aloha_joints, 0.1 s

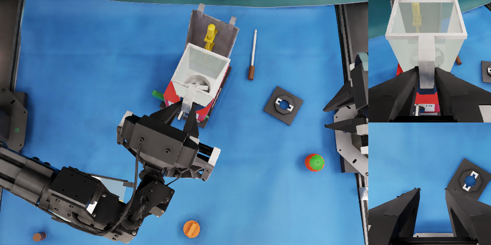R joints 7 -52 49 -3 64 5, -10 -267 225, 0 50 -87, 100 1 0, 24. L joints -27 18 -8 63 86 -101, -14 -4 284, 86 -34 -39, -37 -93 0, 14. Camera -153 3 790, 22 -1 -97, 1 -100 1
[-0.475, 0.312, -0.131, 1.093, 1.495, -1.761, 0.20, 0.120, -0.912, 0.847, -0.052, 1.112, 0.095, 0.36]

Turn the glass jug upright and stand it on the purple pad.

[-0.449, 0.276, 0.009, 1.229, 1.416, -1.858, 0.00, 0.120, -0.912, 0.847, -0.052, 1.112, 0.095, 0.37]
